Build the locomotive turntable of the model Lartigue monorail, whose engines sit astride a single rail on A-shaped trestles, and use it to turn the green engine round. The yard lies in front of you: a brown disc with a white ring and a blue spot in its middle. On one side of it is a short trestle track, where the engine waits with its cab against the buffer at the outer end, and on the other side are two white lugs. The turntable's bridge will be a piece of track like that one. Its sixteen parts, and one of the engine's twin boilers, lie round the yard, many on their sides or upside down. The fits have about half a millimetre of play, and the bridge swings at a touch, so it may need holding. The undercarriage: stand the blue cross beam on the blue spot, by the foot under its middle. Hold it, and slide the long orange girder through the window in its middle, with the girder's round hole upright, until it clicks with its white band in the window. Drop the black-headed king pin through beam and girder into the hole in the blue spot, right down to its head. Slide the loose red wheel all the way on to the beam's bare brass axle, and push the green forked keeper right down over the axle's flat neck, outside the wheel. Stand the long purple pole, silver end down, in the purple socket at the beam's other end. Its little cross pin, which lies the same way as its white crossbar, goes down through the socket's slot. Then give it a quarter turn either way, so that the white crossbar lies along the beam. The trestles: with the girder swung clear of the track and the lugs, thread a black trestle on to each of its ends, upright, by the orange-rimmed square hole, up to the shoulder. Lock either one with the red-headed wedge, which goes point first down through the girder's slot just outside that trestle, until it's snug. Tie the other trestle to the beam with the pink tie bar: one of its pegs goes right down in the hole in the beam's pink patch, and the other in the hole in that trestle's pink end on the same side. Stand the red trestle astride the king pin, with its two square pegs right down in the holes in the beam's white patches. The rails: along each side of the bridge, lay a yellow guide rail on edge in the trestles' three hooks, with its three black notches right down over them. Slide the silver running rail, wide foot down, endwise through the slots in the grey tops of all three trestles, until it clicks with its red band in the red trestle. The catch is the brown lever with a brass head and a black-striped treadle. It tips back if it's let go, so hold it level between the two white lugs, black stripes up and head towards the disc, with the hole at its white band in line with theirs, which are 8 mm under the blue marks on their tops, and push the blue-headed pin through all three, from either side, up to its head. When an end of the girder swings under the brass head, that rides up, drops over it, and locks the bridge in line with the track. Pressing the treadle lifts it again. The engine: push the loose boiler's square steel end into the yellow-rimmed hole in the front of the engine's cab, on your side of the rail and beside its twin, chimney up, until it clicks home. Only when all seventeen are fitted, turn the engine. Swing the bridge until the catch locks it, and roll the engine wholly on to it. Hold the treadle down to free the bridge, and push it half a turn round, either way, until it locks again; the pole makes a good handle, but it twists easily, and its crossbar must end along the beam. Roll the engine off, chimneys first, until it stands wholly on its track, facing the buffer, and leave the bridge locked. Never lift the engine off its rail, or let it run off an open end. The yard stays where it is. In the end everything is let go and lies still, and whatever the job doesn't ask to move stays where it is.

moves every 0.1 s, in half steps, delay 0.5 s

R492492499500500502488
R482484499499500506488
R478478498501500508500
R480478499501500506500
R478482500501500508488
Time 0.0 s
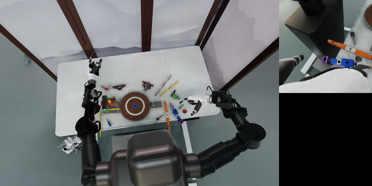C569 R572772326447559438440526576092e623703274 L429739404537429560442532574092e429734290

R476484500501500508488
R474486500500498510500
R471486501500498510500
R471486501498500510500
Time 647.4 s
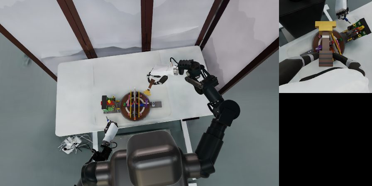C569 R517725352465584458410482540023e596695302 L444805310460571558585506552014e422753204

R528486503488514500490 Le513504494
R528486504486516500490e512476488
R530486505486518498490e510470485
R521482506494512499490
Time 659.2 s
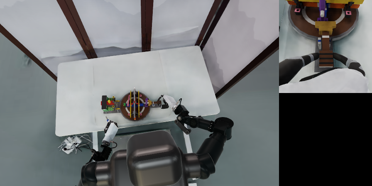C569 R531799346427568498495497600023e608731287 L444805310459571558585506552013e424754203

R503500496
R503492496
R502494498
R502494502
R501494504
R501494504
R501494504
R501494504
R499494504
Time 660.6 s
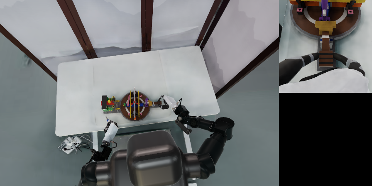C569 R532799345428569497495499600023e608731286 L444805310459571558585506552013e424754203

R500500502502500500490
hold
R500504500
R500506500
R498506498
R497506493e500514490
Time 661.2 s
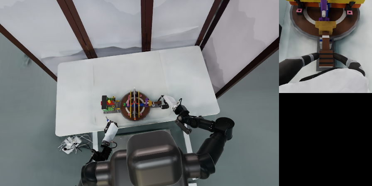C569 R532798345428569497495499600023e608731286 L444805310459571558585506552013e424754203

R499506494e502516488
R500512490
R499508492
R499504496
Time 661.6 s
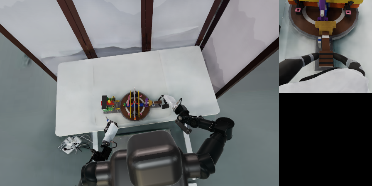C569 R532798346428569498495498600023e608731286 L444805310459571558585506552013e424754203

R498504498
R498504500
R500504500
R500506500
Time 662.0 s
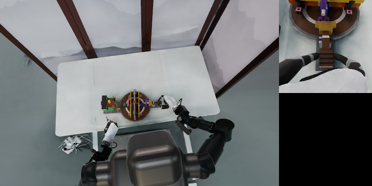C569 R532799346428569498495498600023e608733285 L444805310459571558585506552013e424754203

R498504498e499510492
Re499510492
hold
hold
hold
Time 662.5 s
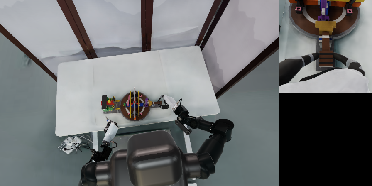C569 R532799345428569498495498600023e608733285 L444805310459571558585506552013e424754203

hold
R500504500
R500508500
R500508500
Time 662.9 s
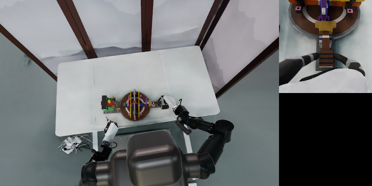C569 R532800345427569498495498600023e608734284 L444805310459571558585506552013e424754203

R500508500
R500506500
R500506500
R500508500
R502506500
R502504500e499510492
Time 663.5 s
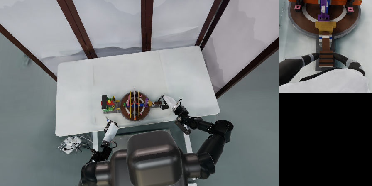C569 R532801345427569498495498600023e608735284 L444805310459571558585506552013e424754203

Re501510492
hold
hold
hold
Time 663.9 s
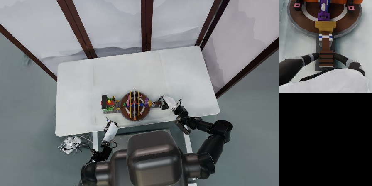C569 R532802345427569498495498600023e607736284 L444805310459571558585506552013e424754203

hold
L524490500500506500491
L547480499498512498491
L566458507498514498491
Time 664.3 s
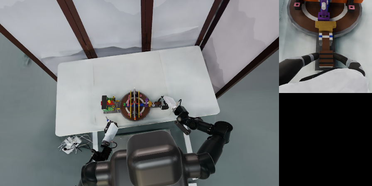C569 R532802345427569498495498600023e607737283 L444805310459571558585506552013e424754203

L573444514498516498491
L576434518501518496491
L576432520500518498491
L577434523500520498491
L579434525503520496491
L573446524503518496491
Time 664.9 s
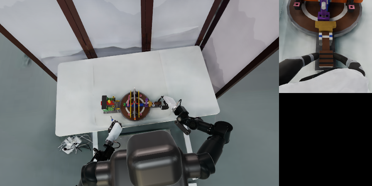C569 R532802345427569498495498600023e607737283 L454800310465572560589507545013e424755204

L569456521503516496491
L560464518505514497491
L562474516505514497491e498514552
L566486517504516499491e496514560
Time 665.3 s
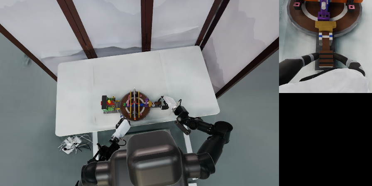C569 R532802345427569498495498600023e607737283 L470788313474574562595506531013e425758210

L558492519506514501491
L558506518506512501491
L565518515504512499491e513510547
L559520514504510499491e507506546
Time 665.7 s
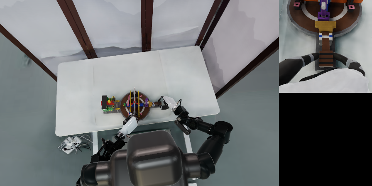C569 R532802345427569498495498600023e607737283 L484781316484574565598504520013e428763219

L552528519506506501491
L552536517504506499491
L551536512502506498491
L548540514e518504539
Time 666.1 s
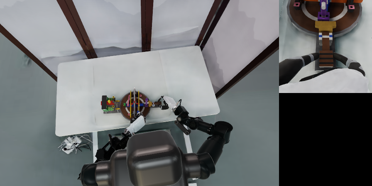C569 R532802345427569498495498600023e607737283 L497782319490572568599503510013e430766228

L547540512e518502541
L536534516502500498491
L523518510
L519516505500498498491
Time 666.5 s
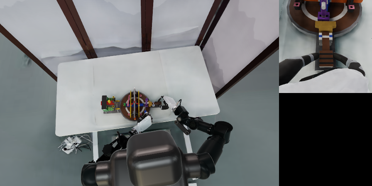C569 R532802345427569498495498600023e607737283 L508789321494571570600503505013e433767235

L521518507e510500526
L521518506500498498491e507498530
L513512510
L511510506500498500491
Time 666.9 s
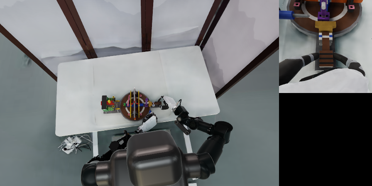C569 R532802345427569498495498600023e607737283 L516797323495571571600502505013e438768241

L511508506
L509506508500498498491
L509506508
L511508508e505498519
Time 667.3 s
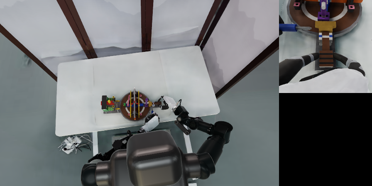C569 R532802345427569498495498600023e607737283 L520801324495571571600501506013e440768244

L509506508500498500491e503496521
L503500509
L501496504
hold
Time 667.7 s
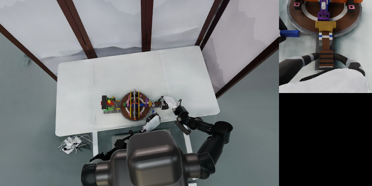C569 R532802345427569498495498600023e607737283 L522803325494571570600500508013e442768245

hold
L501498508
L502500512498498500491
L500500510
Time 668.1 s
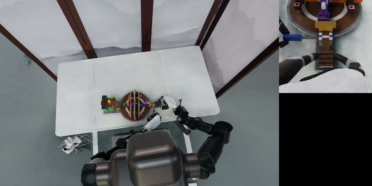C569 R532802345427569498495498600023e607737283 L523804326494571570600500509013e443768247

L501498508
L500500510
L500500512
L500498512
L499500506
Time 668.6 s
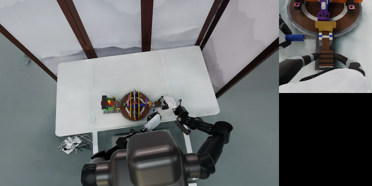C569 R532802345427569498495498600023e607737283 L523804327493572569600500510013e443768249

hold
hold
hold
L499500504
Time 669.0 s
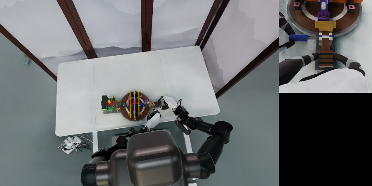C569 R532802345427569498495498600023e607737283 L523804329493572569600500510013e443767250

L499500508502500500491
L498500510
L500500510
L499500508
L499500504
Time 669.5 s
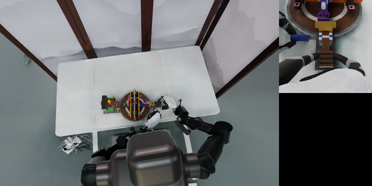C569 R532802345427569498495498600023e607737283 L523804330493572569600500510013e443767251

hold
hold
R500500500502500500514
R500500500500500500509
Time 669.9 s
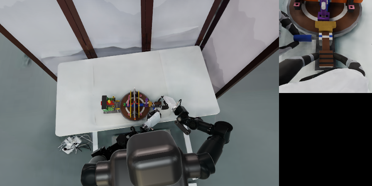C569 R532802345427569498495498600023e607737283 L523804331493571570600500510013e443767253

R500498498500500500519
R501496496500500500516
R500496498500500500509 L500498502
L499498506
L499498508
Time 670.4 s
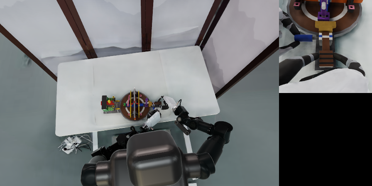C569 R532802345427569498495498600023e607737282 L523804331493571570600500510013e443767253

L499498508
L499498508
L499498508
L498498510
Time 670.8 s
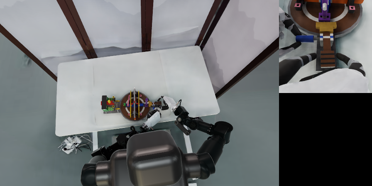C569 R532802345427569498495498600036e607737282 L523804332493571570600500510013e443766253

L498498510
L499498508
L499498508
L499498508
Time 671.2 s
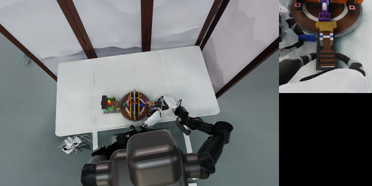C569 R532802345427569498495498600036e608737282 L523804333493571570600500509013e443766254

L497498506
L497498504
L497498504
L497498504
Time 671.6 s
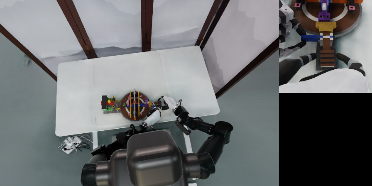C569 R532802345427569498495498600036e608737282 L522804334493571570600500509013e443766256

L498498502
L500498502
L500498502
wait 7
L500498500500500500514
L500500498500500500508
L499498496500500500518
L500500490500502500516
L502494486498502500509
L502488486e503506480
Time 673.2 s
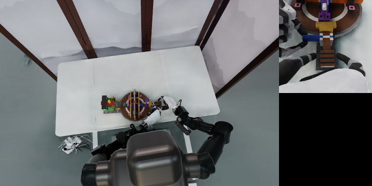C569 R532802345427569498495498600036e608737282 L522804335493571570600500509013e443766256

L504482487e504508478
L507482483
L507478485
L502486488
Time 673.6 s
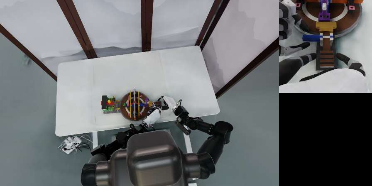C569 R532802345427569498495498600036e608737282 L522802335493571571599500510026e443766256

L489496490498500502500
L479502491498498502500
L475504490
L475504490498498500500
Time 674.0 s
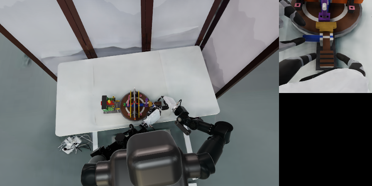C569 R532802345427569498495498600036e608737282 L522797334493571570599500510027e442766253

L477504490e489504478
L479504491
L488508488
R500492500 L495508491
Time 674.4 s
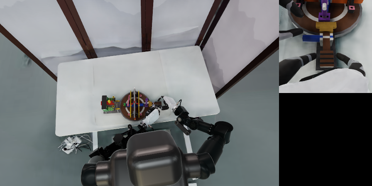C569 R532802345427569498495498600036e608737282 L519795333492571570599500512027e440766252

R500486500 L501506492
R500488502e503502494 L504506490
R500488502 L504506490
R501494494 L503506492
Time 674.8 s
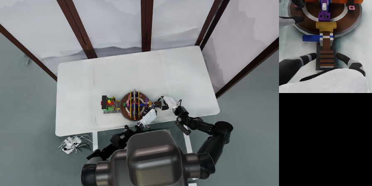C569 R532802345427569498495498600036e608736282 L514794333491570570599500513027e437767250

R500492498 L505506493
R502490500 L503504494
R500490502 L503504494
R502492502
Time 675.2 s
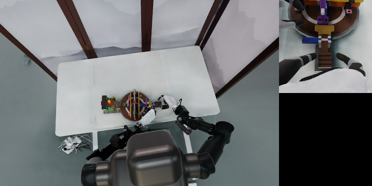C569 R532799346427569498495497600036e608736282 L513794333491571570599500513027e437766249

R502492502
R504492503
R504492503
R504492503
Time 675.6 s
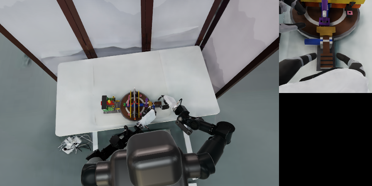C569 R532798345428569498495498600036e609735282 L513795332491571570599500513027e437767249

R504492503
R503490505
R501492504
R502492502
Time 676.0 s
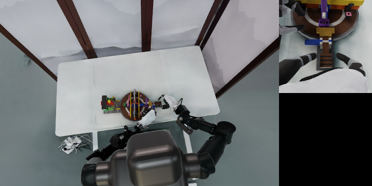C569 R532796345428569498495498600036e610734282 L513795332491571570599500512027e437767249

R502492502e503486507
R504492503e503484509
R501488506
R499494504
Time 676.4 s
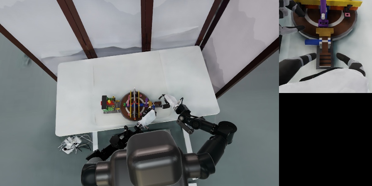C569 R533795346428569498495498600036e610733282 L514795332491571570599500512027e437767249

hold
hold
hold
L507480509513504508488
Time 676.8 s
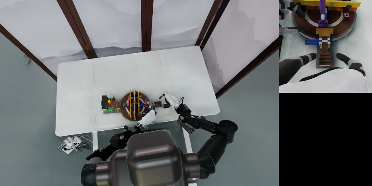C569 R534794346428569498495498600036e611732283 L514795332491571570599500512027e437767249

L514462516526510516488
L517448523532512517486
L515448523532510517491
L515446521534510518500
L516444517534512518500e486480548
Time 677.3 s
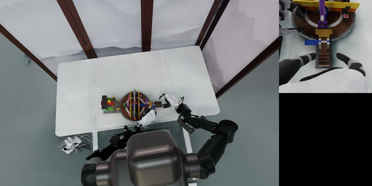C569 R534793346428569498495498600036e611731283 L514795332491570571599501512026e437766249

L516442515532510517500e483476552
L515438519534510518500
L518438513534510516500
L519442507534510516500
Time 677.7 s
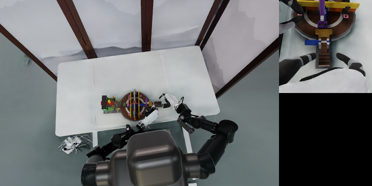C569 R534793346428569498495498600036e611731283 L517786335489552585599512505007e436765255

L522442504534510518500
L520442503534510518500e493470545
L520442499534512516500e493468545
L520438499534512516500
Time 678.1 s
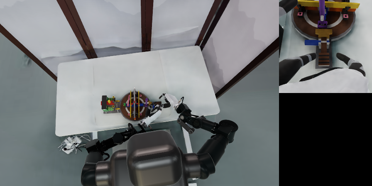C569 R534793346428569498495498600036e611731283 L521774338492530595597524501007e434761263

L521442493534510516500
L524444492534510514500
L524446488534510514500
L523446485534510514500
